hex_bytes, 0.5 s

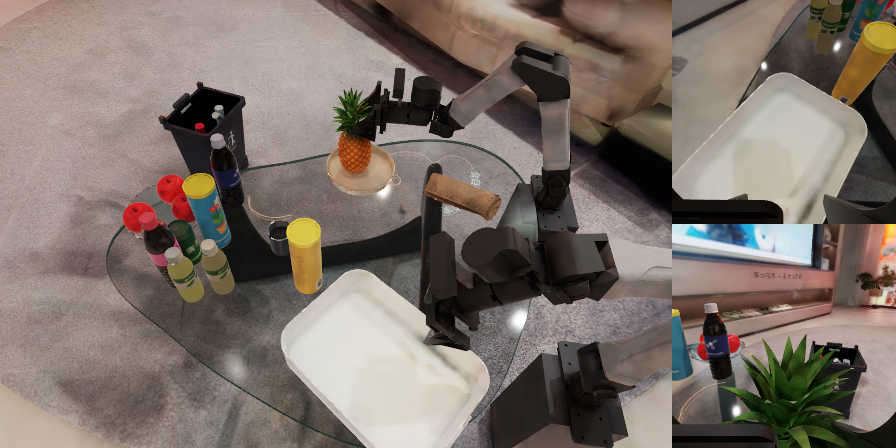R 45 723 917, -99 0 14, 14 0 99, 73. L 160 659 315, -70 70 9, 14 0 99, 73. Camera 869, 0 78 62, 100 0 0

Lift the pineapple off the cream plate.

8017F88047FA806820FFF80080080080080080003B
